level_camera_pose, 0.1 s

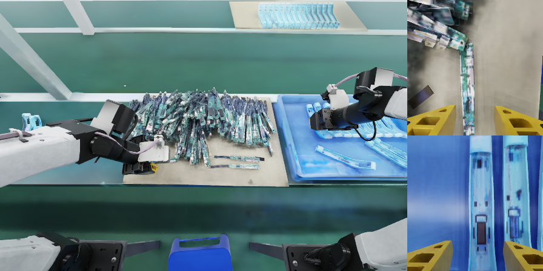R 401 518 336, -1 92 39, 100 0 3, 41. L -154 518 199, 43 89 12, 5 10 -99, 31. Camera 559, 0 87 49, 100 1 0
R600629334499592539600500503041 L462629300543589512505510401031

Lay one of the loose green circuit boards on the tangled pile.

R600631334499592540600500504040 L460632301541590513509510401030
